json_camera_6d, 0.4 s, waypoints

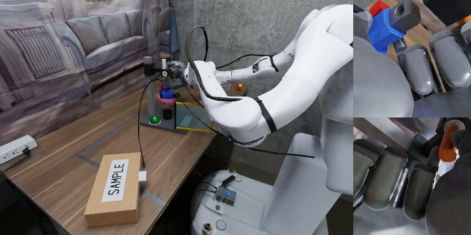R -33 -245 943, -34 49 -81, 94 17 -29, 15, tips -39 -149 233, -38 -174 233, -13 -140 136, 7 -140 130, 21 -146 122. L -52 -161 934, -92 1 39, 34 -48 81, 29, tips -60 151 219, -59 188 219, -25 149 130, -6 151 126, 10 156 118. Camera 546, 0 -86 -51
{"right": {"position": [-0.033, -0.245, 0.943], "rotation": [0.007, 0.858, 0.513, 0.941, 0.168, -0.294], "gripper": 0.015, "thumb": [-0.039, -0.149, 0.233], "index": [-0.038, -0.174, 0.233], "middle": [-0.013, -0.140, 0.136], "ring": [0.007, -0.140, 0.130], "little": [0.021, -0.146, 0.122]}, "left": {"position": [-0.052, -0.161, 0.934], "rotation": [-0.191, -0.879, -0.436, 0.336, -0.476, 0.813], "gripper": 0.029, "thumb": [-0.060, 0.151, 0.219], "index": [-0.059, 0.188, 0.219], "middle": [-0.025, 0.149, 0.130], "ring": [-0.006, 0.151, 0.126], "little": [0.010, 0.156, 0.118]}}

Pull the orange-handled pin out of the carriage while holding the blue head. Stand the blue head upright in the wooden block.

{"right": {"position": [-0.036, -0.239, 0.933], "rotation": [0.009, 0.860, 0.510, 0.941, 0.166, -0.296], "gripper": 0.000, "thumb": [-0.039, -0.149, 0.233], "index": [-0.038, -0.174, 0.233], "middle": [-0.013, -0.140, 0.136], "ring": [0.007, -0.140, 0.130], "little": [0.021, -0.146, 0.122]}, "left": {"position": [-0.052, -0.161, 0.934], "rotation": [-0.191, -0.879, -0.436, 0.336, -0.476, 0.813], "gripper": 0.000, "thumb": [-0.060, 0.151, 0.219], "index": [-0.059, 0.188, 0.219], "middle": [-0.025, 0.149, 0.130], "ring": [-0.006, 0.151, 0.126], "little": [0.010, 0.156, 0.118]}}
